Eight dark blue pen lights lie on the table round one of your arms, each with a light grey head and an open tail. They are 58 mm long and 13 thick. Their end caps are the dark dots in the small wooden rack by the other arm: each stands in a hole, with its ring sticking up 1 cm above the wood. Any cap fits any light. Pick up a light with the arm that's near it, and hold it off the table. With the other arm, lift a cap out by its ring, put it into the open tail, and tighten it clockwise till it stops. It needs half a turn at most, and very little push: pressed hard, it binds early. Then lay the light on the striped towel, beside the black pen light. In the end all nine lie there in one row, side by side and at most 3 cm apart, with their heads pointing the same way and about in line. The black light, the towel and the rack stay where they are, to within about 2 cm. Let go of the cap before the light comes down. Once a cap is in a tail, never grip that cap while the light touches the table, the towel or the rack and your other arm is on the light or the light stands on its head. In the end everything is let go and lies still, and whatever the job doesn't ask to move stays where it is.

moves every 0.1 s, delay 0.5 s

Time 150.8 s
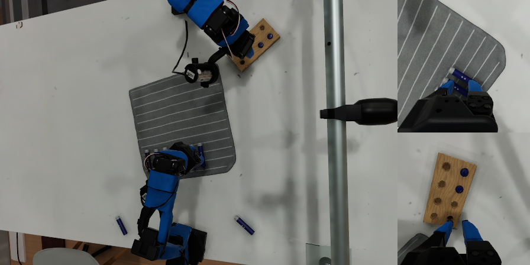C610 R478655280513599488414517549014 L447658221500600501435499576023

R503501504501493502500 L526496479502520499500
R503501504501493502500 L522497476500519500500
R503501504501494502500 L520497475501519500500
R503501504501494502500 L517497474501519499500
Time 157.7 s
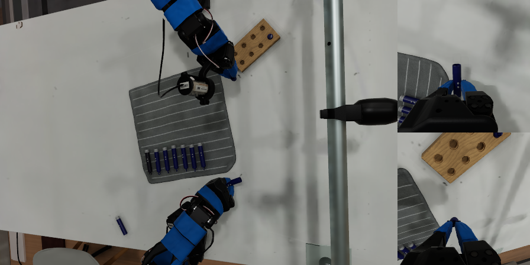C610 R472648267527587459404525491004 L468659205510598514453492588011

R480492490489503502497 L486495519504481496490
R480493491489503503497 L485495519504481496490
R479494492489504504497 L484495518503481496490
R479493492489504504497 L483495517503481497490
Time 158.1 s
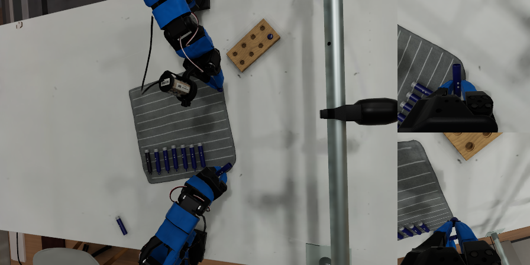C610 R465645261526579445404524489004 L464658212509598519431492572011

R479493493490504505497 L482494517504482497490
R479493494490504505497 L480494516505481497490
R479494494490504505497 L480495516505481496490
R479493495490504506497 L479495515504481497490
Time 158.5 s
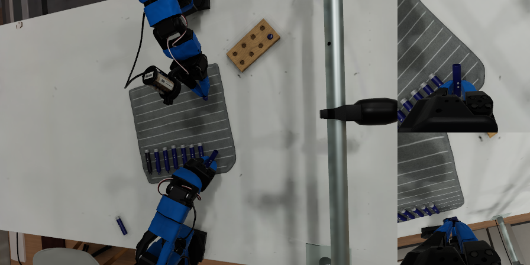C610 R458642256522570432402519489004 L457658218508597525414494550011

R479493496491504506497 L478494515505481497490
R483497493493504505497 L484489515508487497490
R488501491495503503497 L491484515510492498490
R491503492497502502497 L494483514510494499490
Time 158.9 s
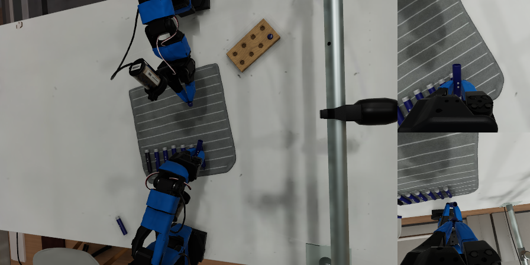C610 R450640253514561422401511491004 L449657224504595529403497525011

R492504494499502502497 L494485512509495499490
R494503496 L496488508507497499490
R496503497 L497488507507498500490
R497501496 L498487508507498500490
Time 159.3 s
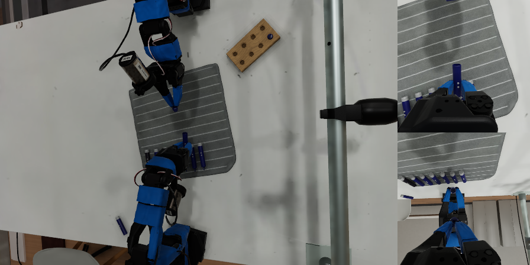C610 R444637249507550414400503494004 L442656228501594535400499504011

R497502496 L498487508507499500490
R497502496 L498487508507499500490
R497502496 L498486507507498499490
R497501496 L499487507507499499490
